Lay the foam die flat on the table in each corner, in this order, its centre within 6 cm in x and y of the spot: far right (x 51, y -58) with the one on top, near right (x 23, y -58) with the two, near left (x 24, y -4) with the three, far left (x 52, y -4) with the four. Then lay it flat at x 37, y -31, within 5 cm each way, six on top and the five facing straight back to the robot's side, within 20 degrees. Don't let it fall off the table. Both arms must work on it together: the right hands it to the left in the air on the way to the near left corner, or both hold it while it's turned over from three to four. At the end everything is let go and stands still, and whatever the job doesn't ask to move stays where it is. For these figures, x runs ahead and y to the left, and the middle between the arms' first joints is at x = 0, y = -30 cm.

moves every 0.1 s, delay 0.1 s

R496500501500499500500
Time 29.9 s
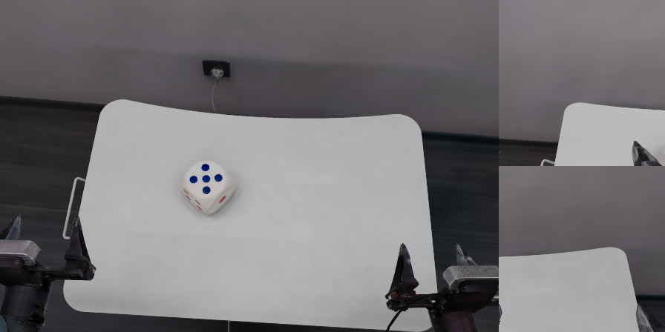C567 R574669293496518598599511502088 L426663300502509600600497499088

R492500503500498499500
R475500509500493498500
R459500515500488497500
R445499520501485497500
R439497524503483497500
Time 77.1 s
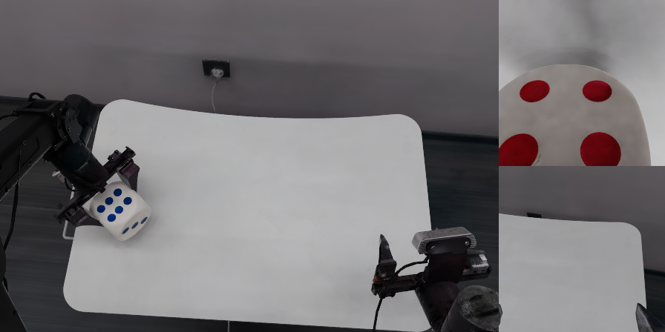C567 R566671298490542590599498512087 L442700313525594475565503576074

L501497501
L501498501
L501498500
L500498500
L500498501
L501498501
L501498500
L501498500
L500498500
L500498501
L501498500
L501498500
L501498501
L500498500
L500498500
L501498500
L501498500
L501498500
L500498501
L500498501
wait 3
L500498502503501501490
L500499504504502502490
L499500515513507506490
L498501524521512509490
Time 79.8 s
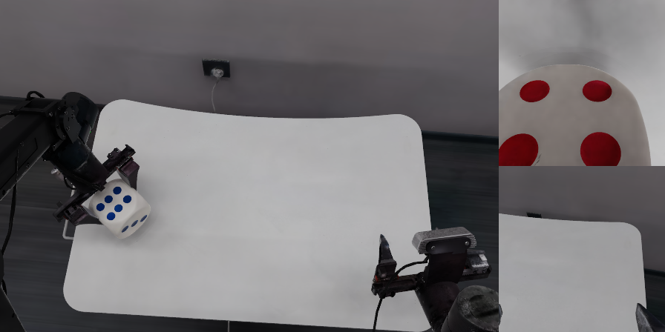C567 R566671298490542590599498512087 L442698314523595479566501575074

L498500534530517511490
L497501539535519513490
L496501543537520514490
L496499546538520514490
L496497548539520514490
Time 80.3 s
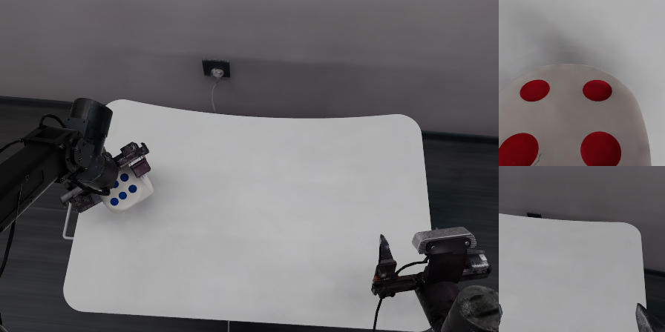C567 R566671298490542590599498512087 L443700326508598520585483550074

L496495549540520514490
L497494550541520514490
L498492550541520514490
L498495550541520515490
L497498548541520514490
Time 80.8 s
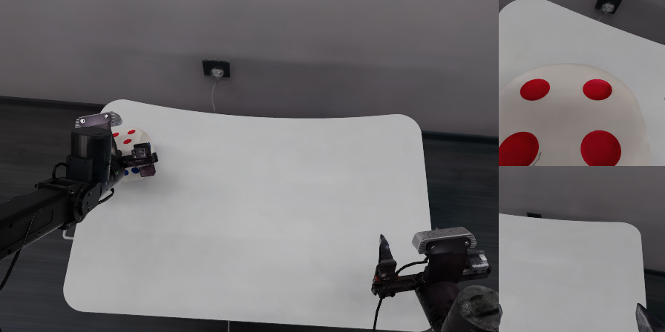C567 R566671298490542590599498512087 L442703345507573568598482508074

L498501542537517512490
L499501536533515510490
L501501523523509507490
L501500514515505504490
L500501507508502502490
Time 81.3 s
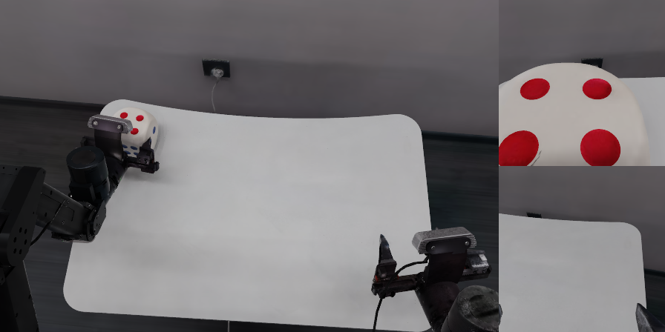C567 R566671298490542590599498512087 L441710359518541589598497482074

L500502504504501501490
L499502502
L499502501
L499501500502500500514
L499500500502500500514
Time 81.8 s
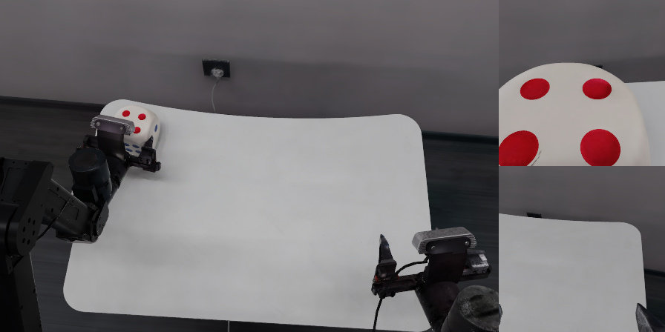C567 R566671298490542590599498512087 L442710360519538591598499480075

L499500500501500500512
L499498500
L499498500
L499497501
L499497501
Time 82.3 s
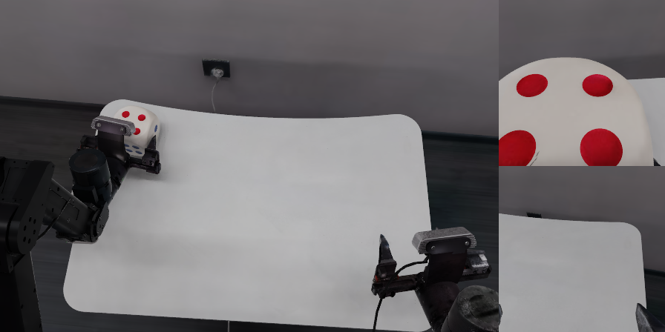C567 R566671298490542590599498512087 L442711360519539590598499480087

L499497501
L499497501
L499497501
L499496501
L499497501
L499497501
L499497501
L499497501
L499497501
L499498500
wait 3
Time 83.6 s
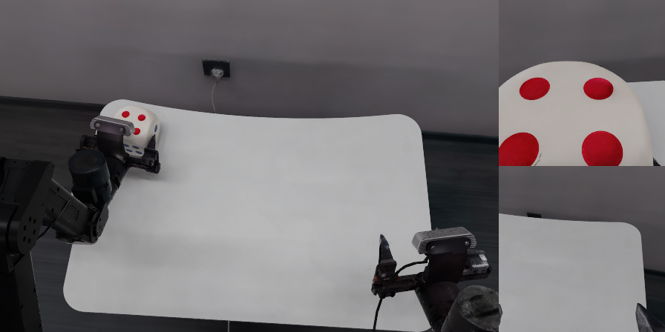C567 R566671298490542590599498512087 L442711360519537591598499480087

hold
L500500500501500500460
L499500500501500500460
L499499500500500500460
L500499500500499500460
L500496500500499501460
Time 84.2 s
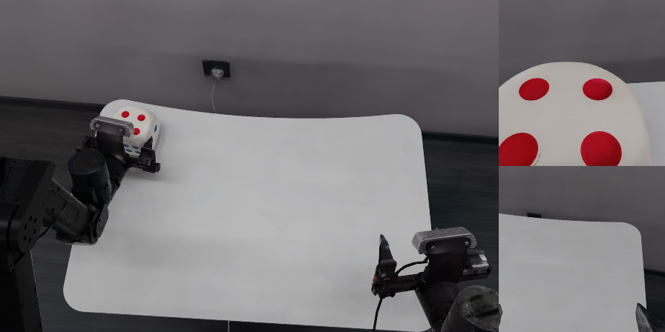C567 R566671298490542590599498512087 L441711360519536591598499480074

L500491500500500500460
L503481498497497498490
L509473497495495496490
L522473490488488490490
L531480482480481484490
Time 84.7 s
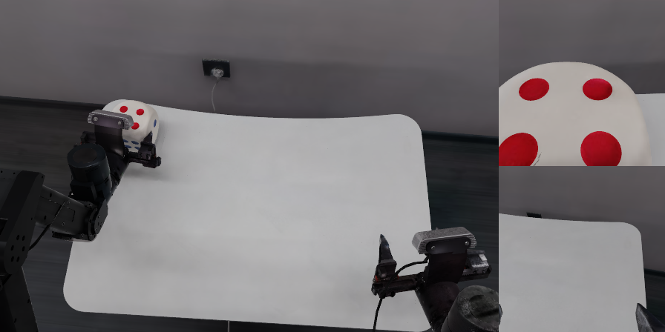C567 R566671298490542590599498512087 L444703359516540590599495485074

L538492477474476479490
L538501474471472478490
L538506471470470477490
L538505470470469477490
L537503471470469478490
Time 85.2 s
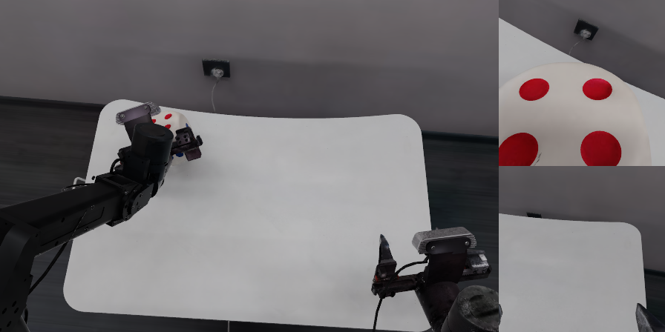C567 R566671298490542590599498512087 L464699349504571571591468527074

L537504470469469478490
L537506467468470478490
L538505466469471478490
L539504467469471479490
L540504468469471479490
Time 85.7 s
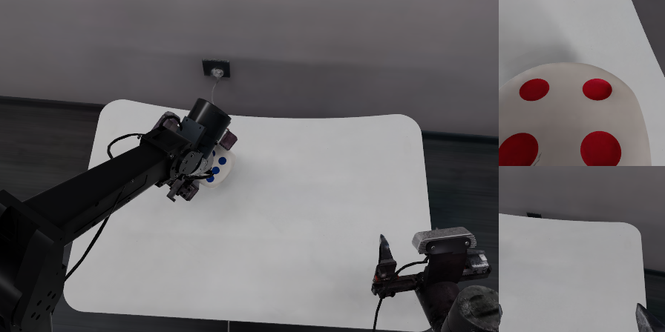C567 R566671298490542590599498512087 L485699337509594533555467577074

L540508468469471479490
L540512469470472479490
L534515474475477483490
L528516479479481486490
L516514488488488492490
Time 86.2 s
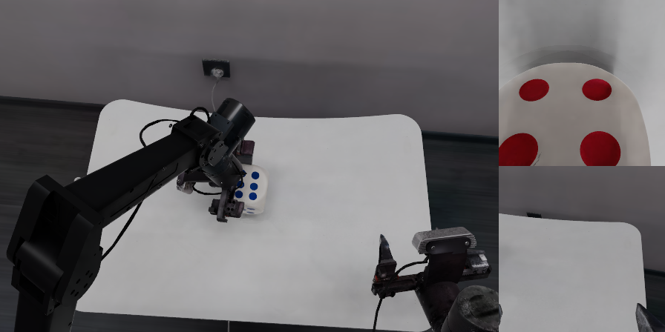C567 R566671298490542590599498512087 L503704325531595500512496599074

L508513493494494496490
L503510496497498499490
L502507496
L501504496
L500502496
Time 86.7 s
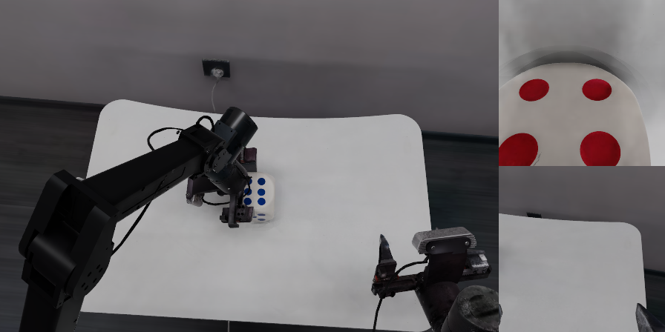C567 R566671298490542590599498512087 L506709323536593496504502600074

L500501495498499500515
L500501495498499500515
L500500495498500500512
L500498496
L499497496
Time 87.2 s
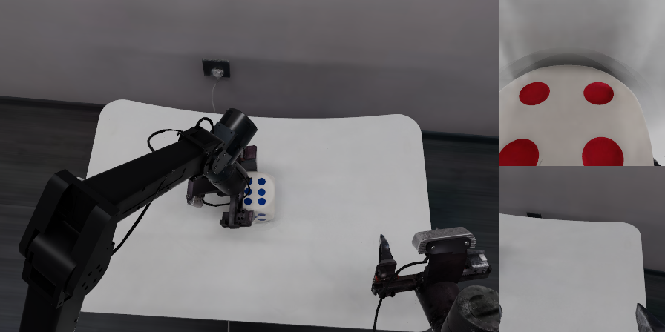C567 R566671298490542590599498512087 L506710323537593496504502600087

L498495496
L493484496
L489474496
L487465497
L486462497
L486456495
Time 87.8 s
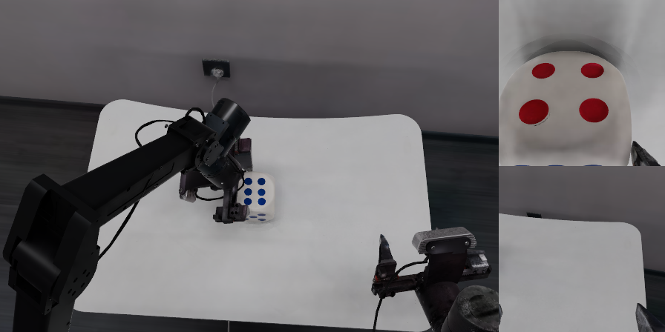C567 R566671298490542590599498512087 L502700324537593497503502600087

L487451494497500501500
L488454493497500501500
L489460492497501501500
L491475492497501501500
L494486493497501501500
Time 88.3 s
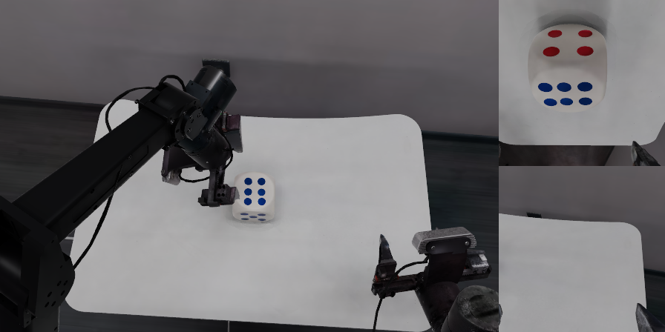C567 R566671298490542590599498512087 L498682325537593497503502600087

L496494494497500501500
L498496494
L498498494
L498498494
L498498495
L498498495
L498498494
L499497494
L499498495
L498498495
L498497495
L498497495
L498498495
L498497495
L499497495
L499497495
L498497495
L498497495
L498498495
L499498495
L499497495
L498497495
L498498495
L498498495
L498498495
L498498495
L499498495
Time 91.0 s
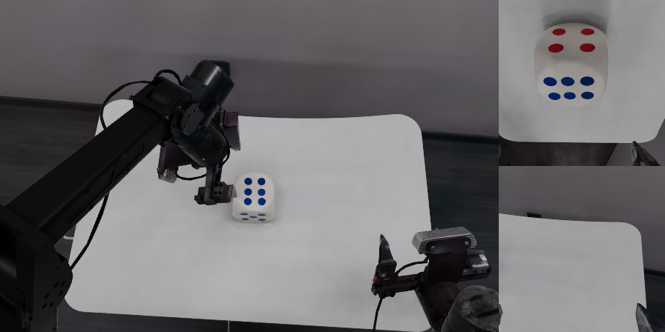C567 R566671298490542590599498512087 L497680324537593496504503600087

L499498496
L499498498
L500498498
L500497498
L500497498
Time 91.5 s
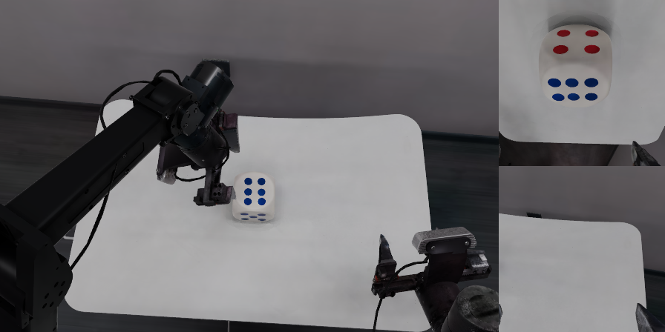C567 R566671298490542590599498512087 L497680324536593495504504600087

L499498498
L499498499
L500497499
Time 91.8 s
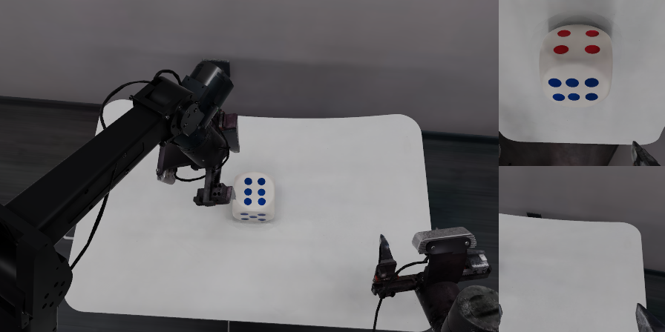C567 R566671298490542590599498512087 L497680323536593495504504600087

done
